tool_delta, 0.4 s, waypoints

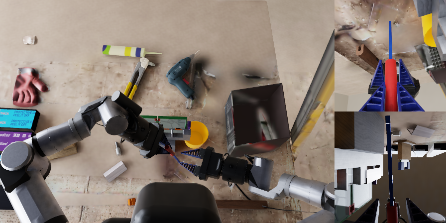R 41 1013 270, -89 33 30, -31 5 -95, 35. L -9 954 284, 56 82 -14, 33 -6 94, 16. Camera 1173, -1 91 41, 100 1 0

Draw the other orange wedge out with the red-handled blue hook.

R499498531500501499496 L500500500500500500484
